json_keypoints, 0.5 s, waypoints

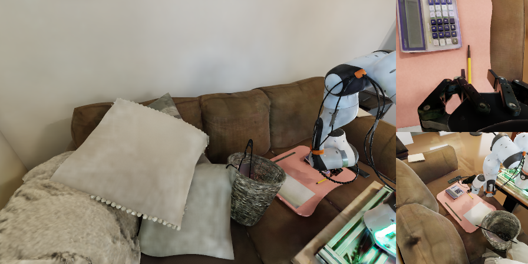R 341 295 275, 43 -10 -90, -11 -99 6, 49. Camera -715 74 1025, 44 69 -57, 86 -51 6
{"arm": {"points": [290.3, 306.9, 383.0, 345.1, 329.0, 272.9, 337.7, 260.3, 277.2]}}

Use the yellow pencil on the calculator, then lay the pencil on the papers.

{"arm": {"points": [287.5, 303.8, 289.1, 368.7, 317.0, 198.2, 365.2, 267.6, 201.5]}}
